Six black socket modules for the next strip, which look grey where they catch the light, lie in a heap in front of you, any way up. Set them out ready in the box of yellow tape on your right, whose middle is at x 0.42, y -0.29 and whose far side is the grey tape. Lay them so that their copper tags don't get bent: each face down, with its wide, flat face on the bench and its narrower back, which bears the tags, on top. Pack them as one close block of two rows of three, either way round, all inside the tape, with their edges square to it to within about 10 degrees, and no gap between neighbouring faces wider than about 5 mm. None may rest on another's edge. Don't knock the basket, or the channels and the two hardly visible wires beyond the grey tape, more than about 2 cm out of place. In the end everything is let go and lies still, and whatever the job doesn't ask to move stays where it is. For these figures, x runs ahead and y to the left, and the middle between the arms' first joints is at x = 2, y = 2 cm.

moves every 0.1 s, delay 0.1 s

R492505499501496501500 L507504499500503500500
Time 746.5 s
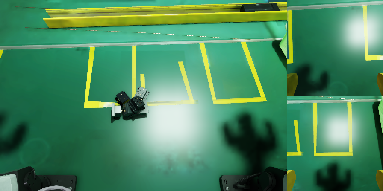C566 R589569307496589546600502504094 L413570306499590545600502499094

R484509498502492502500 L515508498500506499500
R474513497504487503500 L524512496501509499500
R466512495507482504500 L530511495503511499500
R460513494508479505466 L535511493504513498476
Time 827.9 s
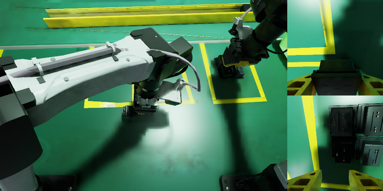C566 R573625331485599504599515504031 L499626300494600504497504400044

R462460502508495530532 L501479498499505479490
R460459503508495531532 L501480499499506479490
R458459503509495531515 L502479500499506478490
R457458502509496531500 L502479500499506478490
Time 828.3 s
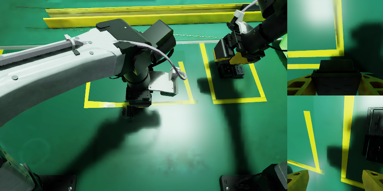C566 R562618331459591505591540507062 L499622304516599507496507400044

R456458499509496532500 L503479500499507478490
R454460498508495532500 L504479499499507478490
R452463495506495532500 L504480500499507477490
R451467492504495532500 L504480500499507477490
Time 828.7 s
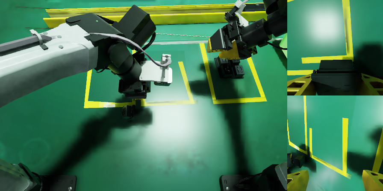C566 R552609332436576510577563513062 L499617309536593508495511401044

R451468490503495532500 L504479500499507477490
R453467488502495531500 L505479500499508476490
R459469488501496529500 L506478500499508476490
R463471487500496526500 L506478500499508476490
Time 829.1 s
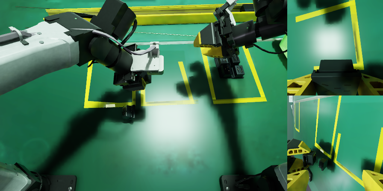C566 R538604333418556511557580519062 L499614314556583509495514401044

R470474486499496523500 L506477499499508476490
R474476486498496521500 L506477499499508476490
R478479486498496518500 L505477498499508475490
R480481486497496516500 L505478498499508476490
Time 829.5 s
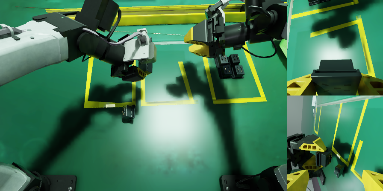C566 R530600333409539511541589523062 L500609320573568509495518402044

R482482486497496515500 L504481497498509477490
R484483486497496514500 L505483497497509478490
R487485485496495512500 L504488496495508479490
R488486485496495511500 L503494494493508481490
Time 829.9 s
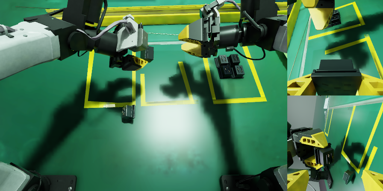C566 R525598333405528511529592524062 L501602326587548510496527404044

R489487487498495510500 L502498492491507484490
R489489486497496510500 L502498492491507485490
R490490486497496509500 L502498492491506487490
R491492486495495508500 L501499492491506488490
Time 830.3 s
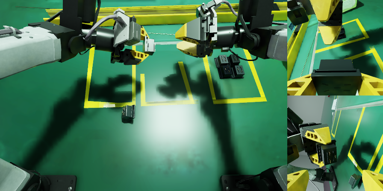C566 R521596332402518510520594526062 L502598329595531507497531405044

R492492487496495508500 L500500492490506490490
R492493488497495508500 L499501492490506490490
R492498487495495507500 L500502492491505491490
R493501487493495506500 L500503491490505492490
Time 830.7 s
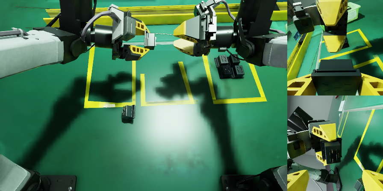C566 R519593332401511509513595529062 L503595332598519505498533406044

R490505489493496504500 L499505490489505495490
R488508490492496503500 L499507490490504497490
R487510491493496502500 L499507490492504498490
R489511493494497501500 L499507491493503498490
